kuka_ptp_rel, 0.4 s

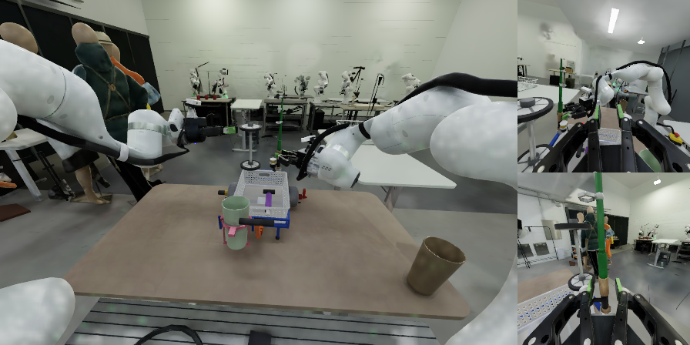R joints 1 22 18 -107 133 136 -149, 728 -85 231, 66 75 0, 75 -66 -1, 44. L joints 29 7 -36 -114 -94 92 107, 549 95 387, -4 -99 10, -97 6 25, 35. Camera -102 -27 571, 88 4 -47, 6 -100 1

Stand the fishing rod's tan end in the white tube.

R: PTP_REL {A1 -1.99, A2 -3.88, A3 -0.28, A4 -5.75, A5 -0.39, A6 -2.89, A7 0.18}
R: GRIP(44.2)
